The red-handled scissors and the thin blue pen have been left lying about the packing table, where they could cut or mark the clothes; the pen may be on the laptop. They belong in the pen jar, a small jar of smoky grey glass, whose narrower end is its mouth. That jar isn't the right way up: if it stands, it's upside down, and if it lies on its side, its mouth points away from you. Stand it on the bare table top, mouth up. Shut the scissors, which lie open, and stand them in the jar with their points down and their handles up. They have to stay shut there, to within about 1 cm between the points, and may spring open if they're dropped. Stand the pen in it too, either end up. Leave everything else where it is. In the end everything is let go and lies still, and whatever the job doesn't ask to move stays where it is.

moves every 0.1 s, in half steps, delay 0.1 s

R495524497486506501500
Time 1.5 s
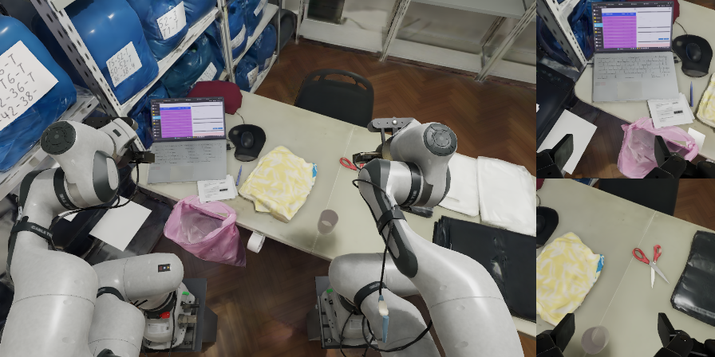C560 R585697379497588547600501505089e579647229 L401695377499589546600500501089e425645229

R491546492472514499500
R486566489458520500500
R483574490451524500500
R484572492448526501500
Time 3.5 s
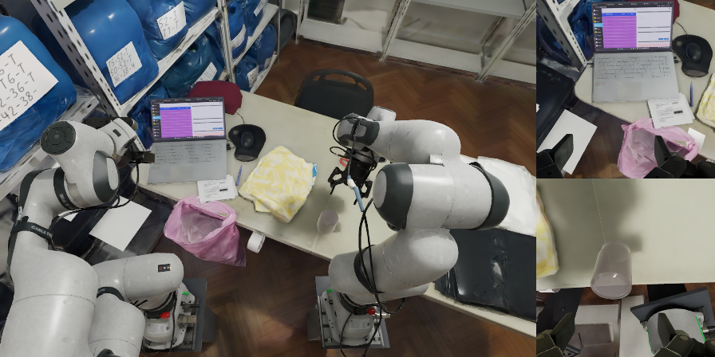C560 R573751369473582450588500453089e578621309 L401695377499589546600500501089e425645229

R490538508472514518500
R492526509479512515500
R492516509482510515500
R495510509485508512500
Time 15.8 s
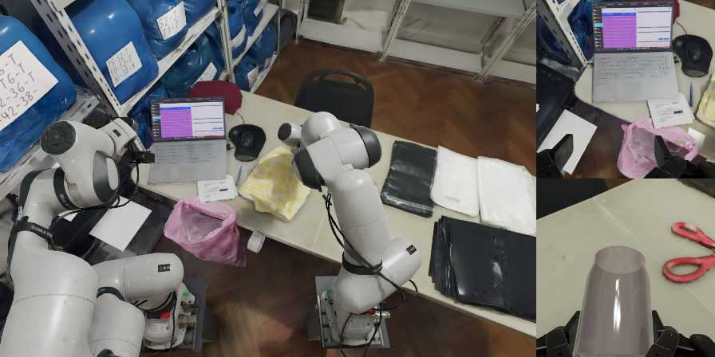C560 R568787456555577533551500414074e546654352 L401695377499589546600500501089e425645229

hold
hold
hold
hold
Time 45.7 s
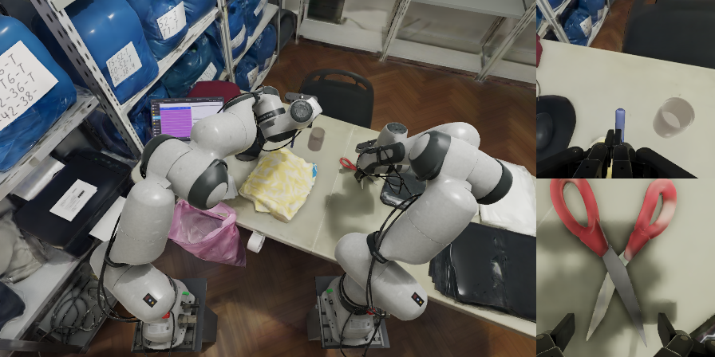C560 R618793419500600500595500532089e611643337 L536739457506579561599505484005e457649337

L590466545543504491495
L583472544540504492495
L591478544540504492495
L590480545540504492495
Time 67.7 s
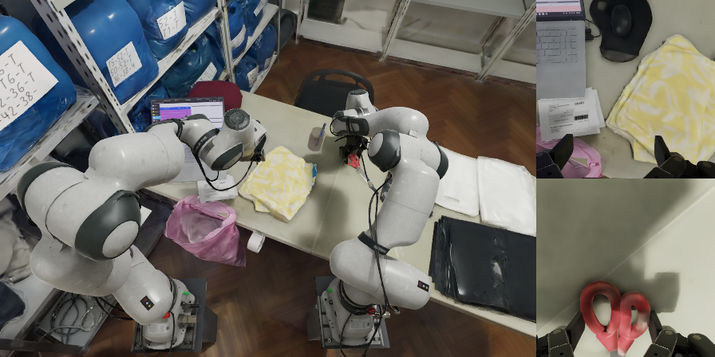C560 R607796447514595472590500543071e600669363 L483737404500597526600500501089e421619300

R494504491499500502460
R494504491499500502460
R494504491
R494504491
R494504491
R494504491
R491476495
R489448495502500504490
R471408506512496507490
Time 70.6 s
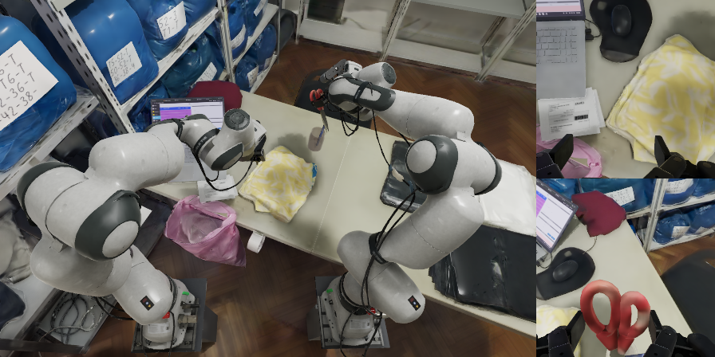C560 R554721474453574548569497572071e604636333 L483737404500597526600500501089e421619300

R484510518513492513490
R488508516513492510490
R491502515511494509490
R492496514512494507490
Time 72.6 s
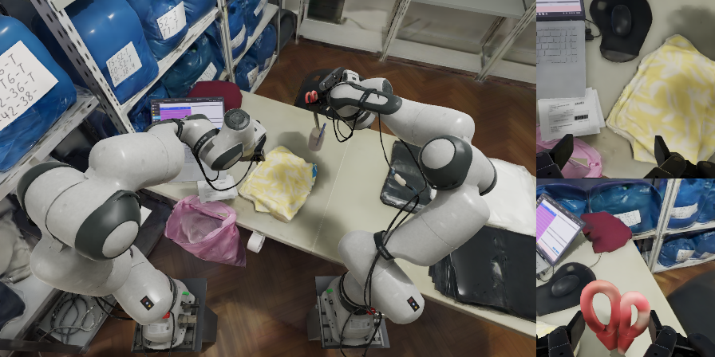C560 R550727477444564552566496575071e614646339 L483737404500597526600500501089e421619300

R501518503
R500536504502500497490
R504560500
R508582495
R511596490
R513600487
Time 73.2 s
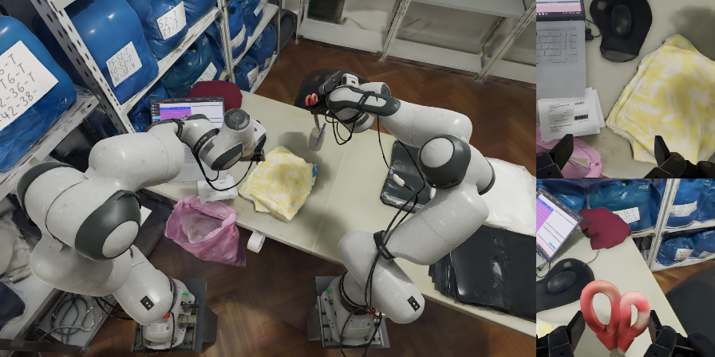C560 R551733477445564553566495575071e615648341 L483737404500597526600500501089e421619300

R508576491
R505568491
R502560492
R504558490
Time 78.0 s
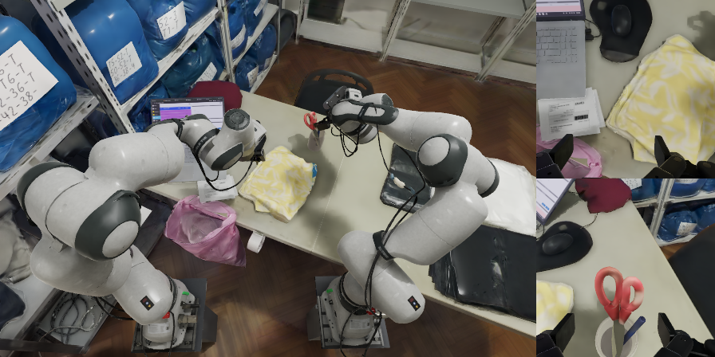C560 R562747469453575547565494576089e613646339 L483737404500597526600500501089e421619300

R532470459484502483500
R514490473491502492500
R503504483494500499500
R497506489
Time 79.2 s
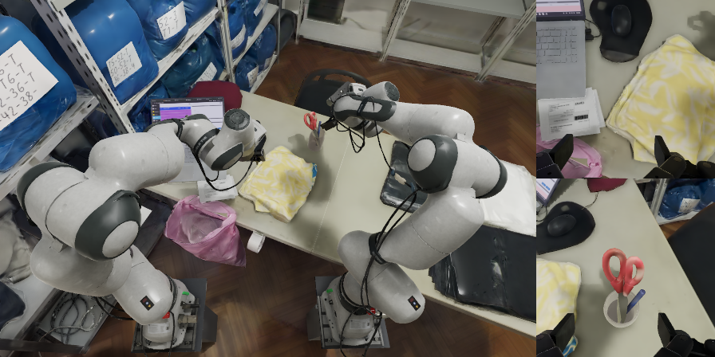C560 R567742462461583540566495575089e604636332 L483737404500597526600500501089e421619300

R501498503
hold
hold
hold
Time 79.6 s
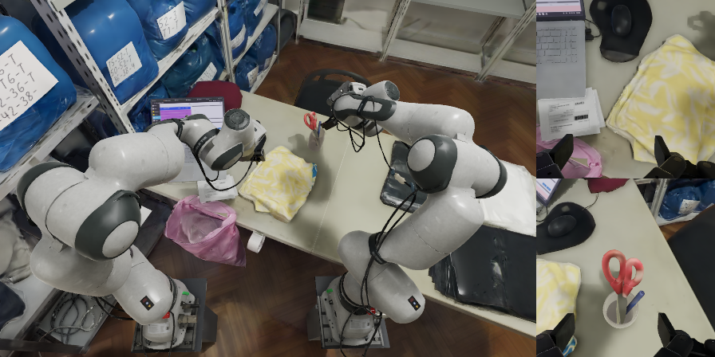C560 R567741463461583540565494575089e604635332 L483737404500597526600500501089e421619300

hold
hold
hold
hold
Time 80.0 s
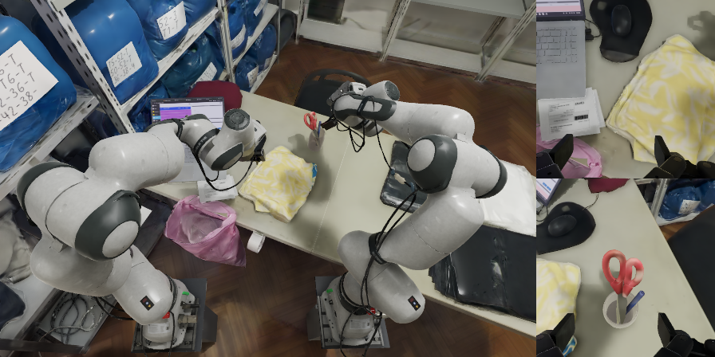C560 R567741463461583540565494575089e604635332 L483737404500597526600500501089e421619300

hold
hold
hold
hold
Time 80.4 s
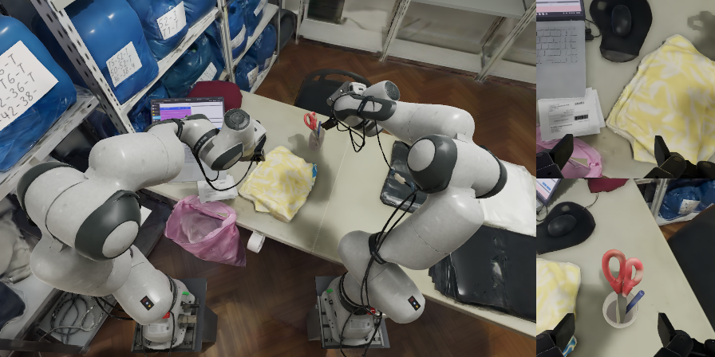C560 R567741463461583540565494575089e604635332 L483737404500597526600500501089e421619300

hold
hold
hold
hold
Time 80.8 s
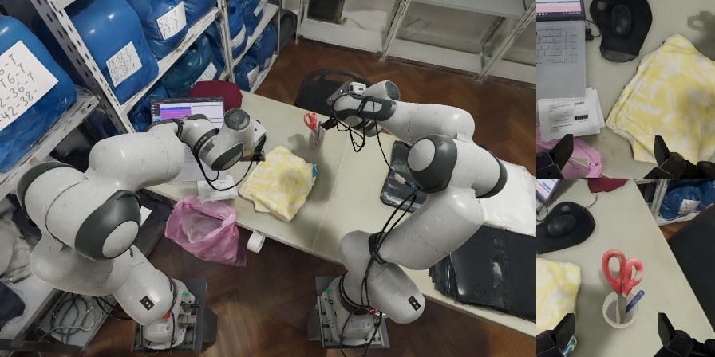C560 R567741463461583540565494575089e604635332 L483737404500597526600500501089e421619300

done
